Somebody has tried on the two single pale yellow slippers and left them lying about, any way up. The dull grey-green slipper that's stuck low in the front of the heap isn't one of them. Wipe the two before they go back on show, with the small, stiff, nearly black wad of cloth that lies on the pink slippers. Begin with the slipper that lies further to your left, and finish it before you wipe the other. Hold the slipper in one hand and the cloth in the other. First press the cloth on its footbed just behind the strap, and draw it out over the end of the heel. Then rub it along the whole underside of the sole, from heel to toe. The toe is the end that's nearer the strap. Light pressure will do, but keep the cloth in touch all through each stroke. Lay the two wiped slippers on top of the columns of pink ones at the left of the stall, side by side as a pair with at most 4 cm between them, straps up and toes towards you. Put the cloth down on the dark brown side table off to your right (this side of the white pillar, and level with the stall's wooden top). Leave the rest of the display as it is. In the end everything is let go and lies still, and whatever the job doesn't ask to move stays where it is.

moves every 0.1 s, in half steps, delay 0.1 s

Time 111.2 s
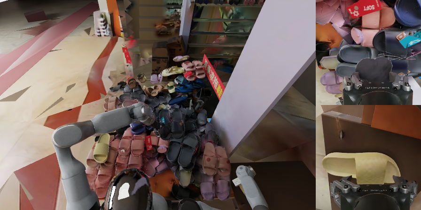C545 R687810330548588501476512596102e626700254 L521719390554584511514478597072e407638328

R514522497
R510516499
R508512499
R504508500500502500460
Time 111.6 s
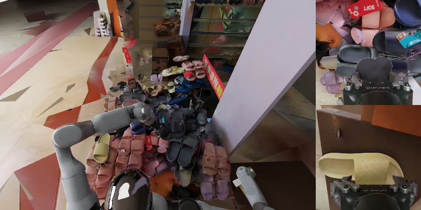C545 R689813329548588501476513596102e626700257 L521719390554584511514478597072e407638328

R500502500500502500460
R498500500500500500460
R498500500500500502474
R498500500500500502474
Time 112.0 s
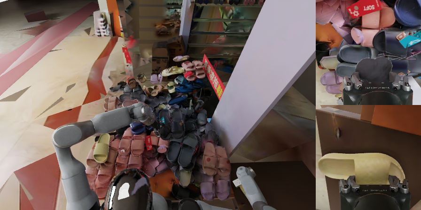C545 R689814329548588500477513596077e627700258 L521719390554584511514478597072e407638328

R498500500500500500474
R498488500
R500476500
R502452502
